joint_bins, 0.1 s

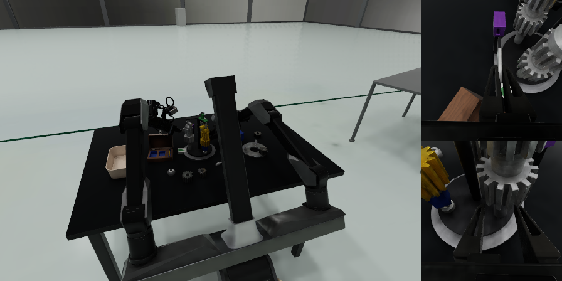R joints 19 127 -112 15 55 -55, 474 -27 59, 3 94 -34, 100 -3 0, 35. L joints -15 112 -104 21 -39 45, 494 111 119, 28 -77 -57, -94 -35 1, 4. Camera -512 246 680, 81 -25 -53, -29 -96 0

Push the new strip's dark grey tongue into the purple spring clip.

129 129 126 128 127 129 99 128 128 128 128 128 128 0
